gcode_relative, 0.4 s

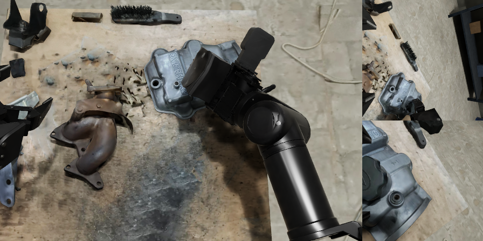R 564 26 69, 50 31 -81, -11 -91 -41, 87. L 371 319 271, 79 -28 -55, -38 -92 -8, 87. Camera 183 -5 972, 27 7 -96, 26 -97 0

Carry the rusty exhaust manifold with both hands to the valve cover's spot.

T1 G91 G1 X-18.9 Y-7.9 Z27.2 A0.7 B0.2 C-0.2 S62.4
T2 G91 G1 X13.8 Y-4.8 Z-25.1 A11.5 B-4.1 C-19.7 S86.0
